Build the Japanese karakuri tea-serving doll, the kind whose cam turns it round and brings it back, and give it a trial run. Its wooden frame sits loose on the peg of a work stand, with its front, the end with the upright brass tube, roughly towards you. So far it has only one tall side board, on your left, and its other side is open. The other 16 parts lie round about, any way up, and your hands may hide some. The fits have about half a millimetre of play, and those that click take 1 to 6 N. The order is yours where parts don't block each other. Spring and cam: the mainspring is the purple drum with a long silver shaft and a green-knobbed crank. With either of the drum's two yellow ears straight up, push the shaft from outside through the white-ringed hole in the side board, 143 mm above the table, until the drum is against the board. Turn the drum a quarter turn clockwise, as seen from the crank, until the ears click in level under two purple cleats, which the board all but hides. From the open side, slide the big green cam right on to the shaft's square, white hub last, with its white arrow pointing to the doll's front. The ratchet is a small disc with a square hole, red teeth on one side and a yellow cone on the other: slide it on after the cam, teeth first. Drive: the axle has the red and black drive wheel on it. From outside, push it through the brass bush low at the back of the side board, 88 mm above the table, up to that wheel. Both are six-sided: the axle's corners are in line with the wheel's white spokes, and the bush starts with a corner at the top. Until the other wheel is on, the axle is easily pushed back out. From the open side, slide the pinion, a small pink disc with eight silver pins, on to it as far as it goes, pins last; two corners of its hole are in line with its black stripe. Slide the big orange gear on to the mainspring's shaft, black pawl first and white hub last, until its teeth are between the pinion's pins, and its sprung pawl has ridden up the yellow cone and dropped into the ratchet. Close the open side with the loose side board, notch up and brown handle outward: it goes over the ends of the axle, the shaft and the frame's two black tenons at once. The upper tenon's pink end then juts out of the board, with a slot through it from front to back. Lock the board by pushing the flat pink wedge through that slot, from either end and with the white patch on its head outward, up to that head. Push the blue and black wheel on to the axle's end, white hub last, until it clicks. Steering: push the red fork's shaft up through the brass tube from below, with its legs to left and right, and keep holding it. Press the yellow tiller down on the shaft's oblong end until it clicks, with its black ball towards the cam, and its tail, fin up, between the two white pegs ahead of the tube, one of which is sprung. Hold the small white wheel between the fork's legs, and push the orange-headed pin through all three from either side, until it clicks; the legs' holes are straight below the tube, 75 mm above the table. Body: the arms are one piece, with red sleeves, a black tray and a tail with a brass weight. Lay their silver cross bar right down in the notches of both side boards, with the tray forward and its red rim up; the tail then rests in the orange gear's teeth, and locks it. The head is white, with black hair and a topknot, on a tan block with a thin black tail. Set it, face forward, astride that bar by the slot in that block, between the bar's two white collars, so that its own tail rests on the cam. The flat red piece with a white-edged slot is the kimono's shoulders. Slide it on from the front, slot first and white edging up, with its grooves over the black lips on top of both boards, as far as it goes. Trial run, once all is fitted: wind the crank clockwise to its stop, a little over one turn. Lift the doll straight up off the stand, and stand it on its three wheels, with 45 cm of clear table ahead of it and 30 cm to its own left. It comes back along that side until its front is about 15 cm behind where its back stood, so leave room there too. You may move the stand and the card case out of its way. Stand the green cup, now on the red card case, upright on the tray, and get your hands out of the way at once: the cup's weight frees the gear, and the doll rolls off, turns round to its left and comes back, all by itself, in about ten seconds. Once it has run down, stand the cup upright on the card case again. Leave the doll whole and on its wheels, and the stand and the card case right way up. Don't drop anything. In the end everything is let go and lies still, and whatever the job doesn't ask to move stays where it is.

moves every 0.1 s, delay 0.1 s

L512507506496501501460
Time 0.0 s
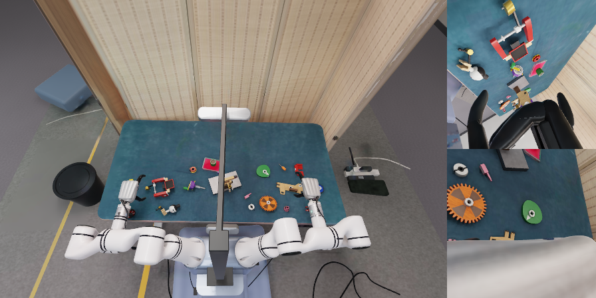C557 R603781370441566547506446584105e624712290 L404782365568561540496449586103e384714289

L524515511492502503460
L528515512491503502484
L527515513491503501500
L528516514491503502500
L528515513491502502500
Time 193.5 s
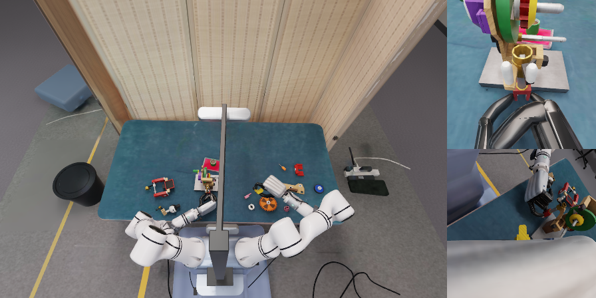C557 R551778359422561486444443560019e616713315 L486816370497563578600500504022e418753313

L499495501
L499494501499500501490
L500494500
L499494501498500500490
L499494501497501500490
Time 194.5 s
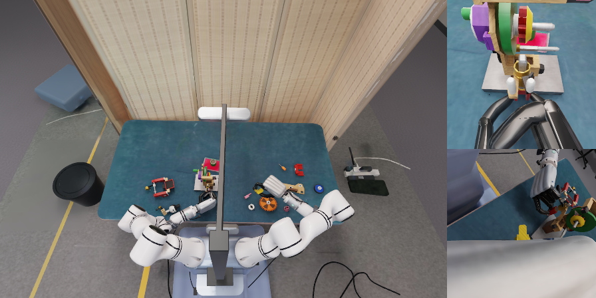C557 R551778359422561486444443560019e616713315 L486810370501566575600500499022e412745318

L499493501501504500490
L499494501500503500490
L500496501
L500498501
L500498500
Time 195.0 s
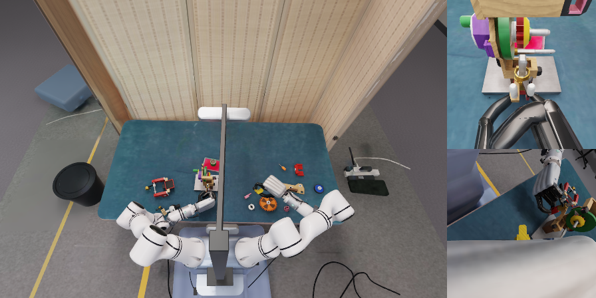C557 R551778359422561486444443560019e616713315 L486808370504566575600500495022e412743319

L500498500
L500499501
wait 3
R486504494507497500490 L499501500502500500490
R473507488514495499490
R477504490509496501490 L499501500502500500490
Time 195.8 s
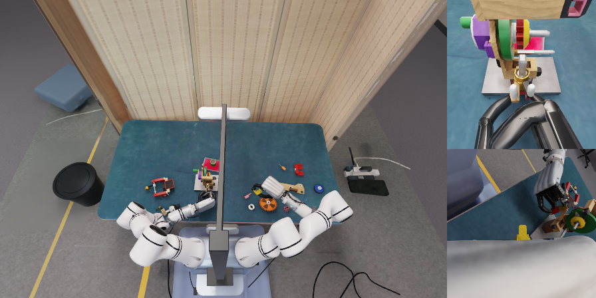C557 R545780356424564489441438552019e615717315 L486808370504565576600500494022e412744319

R479503492510497501490 L499501499
R473506490516496499490 L499502499502500500490
R478504490510496500490 L499502499
R479504492510497500490 L499502499502500500490
R473506490515496499490 L499502499503501500490
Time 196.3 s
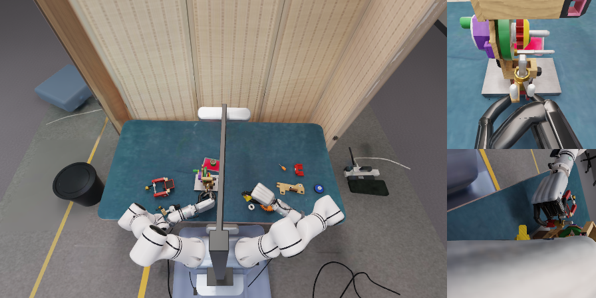C557 R535783352425567499437430535019e612728315 L486808370505562578600500494022e413745318

R478504489509496501490
R479502493510497499490
R471502493516497497490
R478501492509497499490
R478498496509498497490
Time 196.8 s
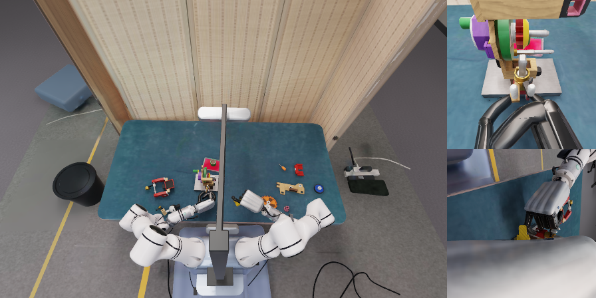C557 R523785348427568507434427517019e607736315 L485809370505561579600500493022e414746318

R470496498515499494490
R462491495514499493490
R463489498513500492490
R477491499507500495490
R477491500507501495490
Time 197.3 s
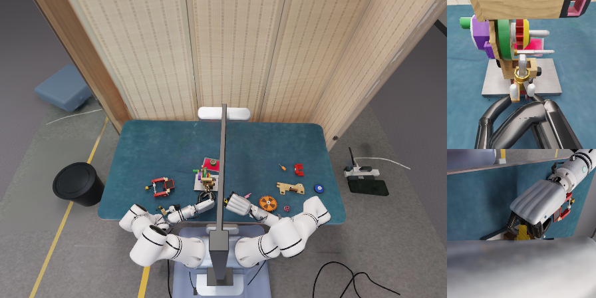C557 R507782347437574524424435499019e605737318 L485809370505561579600500493022e414746318

R470490502512502492490
R476490498508500495490
R478492501507501494490
R473492506510502489490
R472493508508502488490
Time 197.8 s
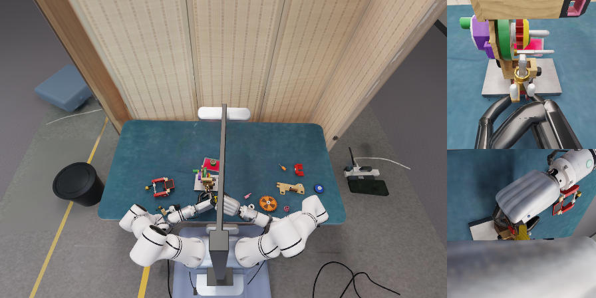C557 R495779350452577542414451491019e603738318 L485809370505561579600500493022e414746318

R477496511506503487490
R484501516503504485490
R487503519501505485490
R490504519500505486490
R491503514498504489490
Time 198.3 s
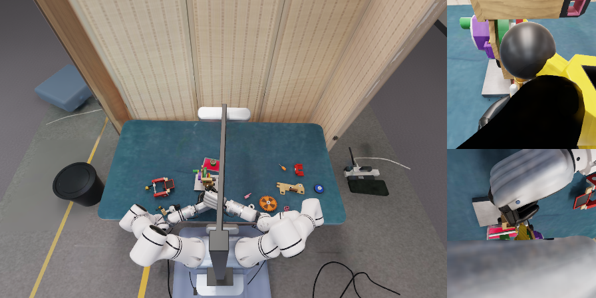C557 R489781360481582553402480496019e600741319 L485809370505561579600500493022e414746318

R492502511498503492490
R495500506499502497490
R497500506500502497490
R497502507500502495490
R496501506500502495490
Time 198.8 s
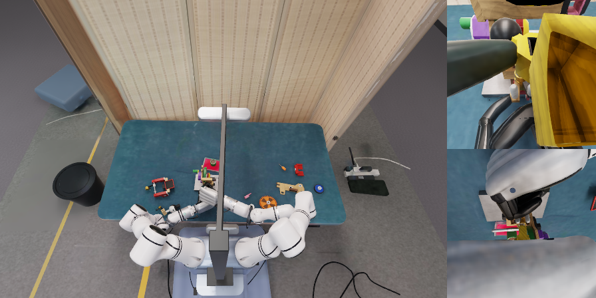C557 R487782364491585553401489500019e594740326 L485809370505561579600500493022e414746318

R497501506501502495490
R497501505500501496490
R497501505500501496490
R498500507501502496490
R499499504
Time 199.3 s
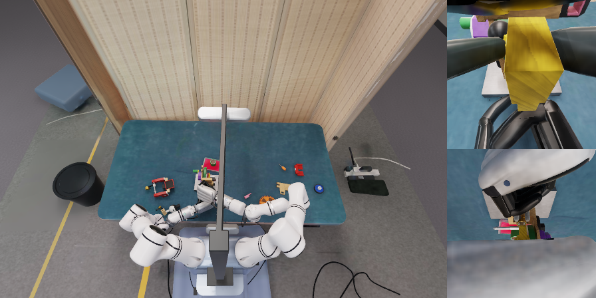C557 R485784367500585553400499503019e588736333 L485809370505561579600500493022e414746318

R499499502
hold
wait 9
R500501502
R501503504501499500490
R501504505
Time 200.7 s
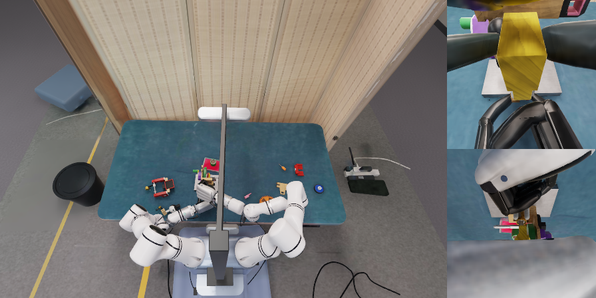C557 R485784368501585553400499503019e586736334 L485809370505561579600500493022e414746318

R502504506501499499490
R502504506
R502504503
R501504501
R501504500
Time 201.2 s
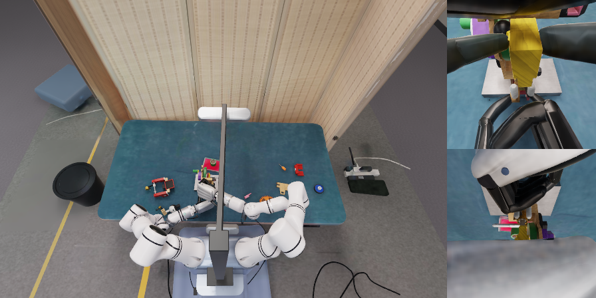C557 R486786371501584555400500502019e587736334 L485809370505561579600500493022e414746318

R500504499
R500505498
R500505498499497500490
R501505499499494500490
R502503501500495500490
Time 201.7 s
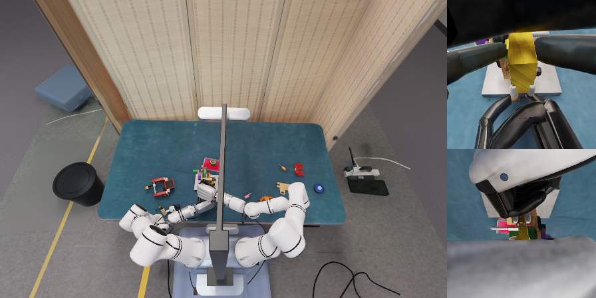C557 R485787371498584554400499498019e588736333 L485809370505561579600500493022e414746318

R501503501500497500490
R501502500500503500490
R501502500500509499490
R501502499500510500490
R502503499499508500490
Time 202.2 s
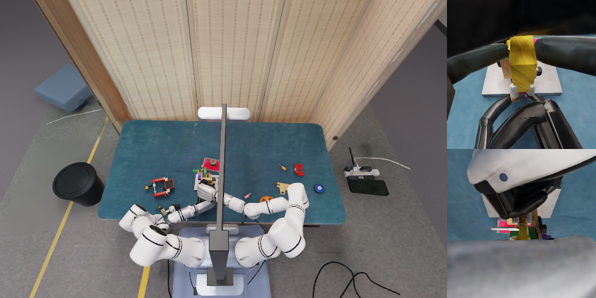C557 R485788371501584555400500503019e587737333 L485809370505561579600500493022e414746318

R502503499499500500490
R502504499499494500490
R501504499500495499490
R501503500
R501502500
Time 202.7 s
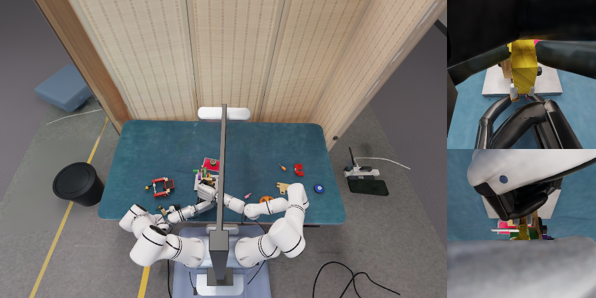C557 R485788371500584555400499502019e587737333 L485809370505561579600501493022e414746318

R501502500
R501502500
R501502500
R501502500
R501502500
R501503500 L500498500502500499490
R501504500 L500497500504500499490
R502505500 L501497499503500499490
R502506500 L501497500
R502508499 L501497500
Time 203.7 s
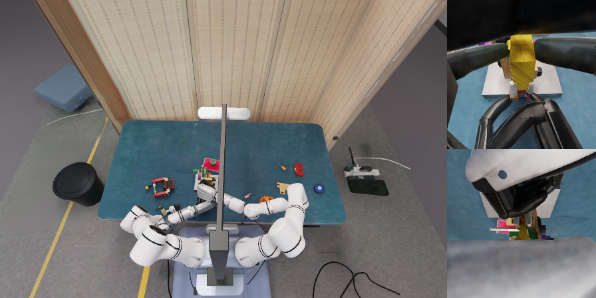C557 R485789371500584555400499501019e587738332 L485808370506558581600500493022e414747317

R502508499
R502508499 L500498500
R502509499 L500497500
R503510499 L501496500
R504511498 L502495501
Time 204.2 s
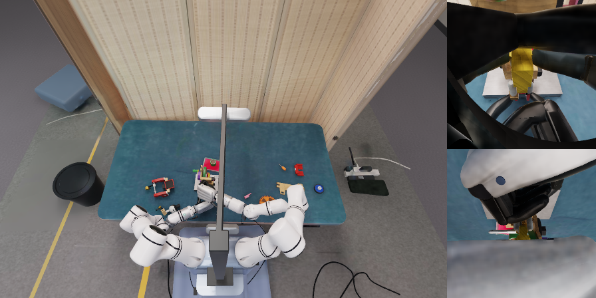C557 R485790371499583555400498501019e587739331 L485808370505559581600500493022e414747317

R504512498 L502495501
R500500500500500500490 L500500500500500500490
hold
hold
hold
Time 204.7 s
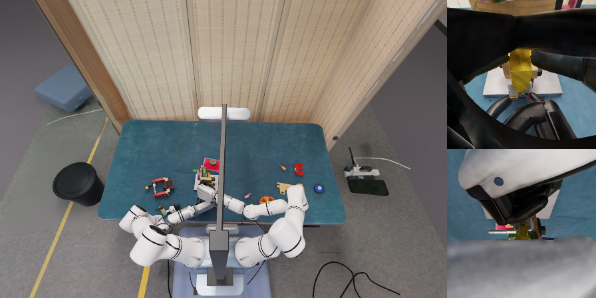C557 R485790371499583556400498501019e587739331 L485808370505559580600501493022e414747317

hold
R501502499500499499490 L501500500502500500490
R502503499499498497490 L501500501504500499490
R503504499499497497490
R504505499498498497490
R504506499498499497490
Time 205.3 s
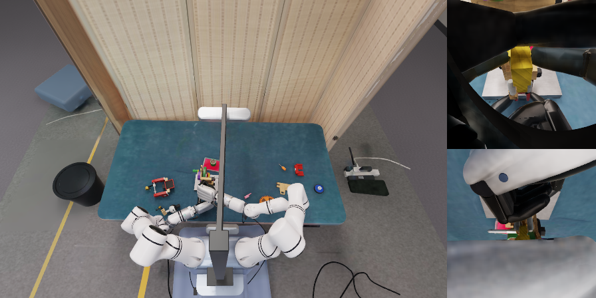C557 R485790371499583555400501498019e587737333 L485808370505557582600500493022e415748316

R505506498498499497490 L500499500
R505506498497502498490 L500498500
R504507499497505500490 L500498500
R504507499496507501490 L500497501
R504506499496507502490 L500496501
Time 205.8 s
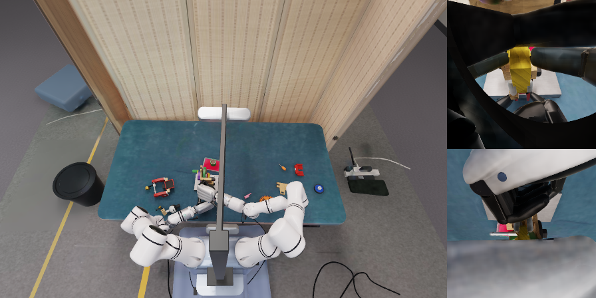C557 R485791371502585553400501502019e587736333 L486808369506557582600500493022e415748316

R503505499499503502490 L500497501
R503505499500498502490 L500497501
R503506499501496502490 L500498502
R503506499502495501490 L500497502
R503506499502497500490 L500498502
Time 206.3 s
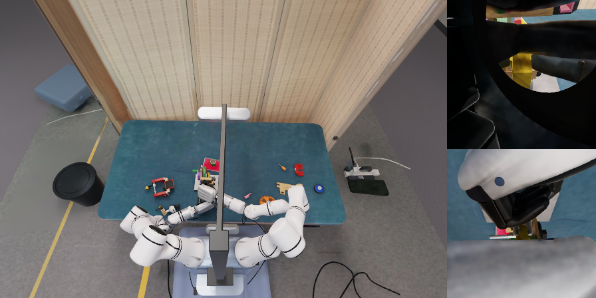C557 R485791371496584554400495500019e588740330 L485808369505557582600500493022e414748317

R503506499 L500498501
R503507499501502498490 L500498501
R503507499501505497490 L500498502
R503507499500506497490 L500498501
R503507499500506497490 L501498501
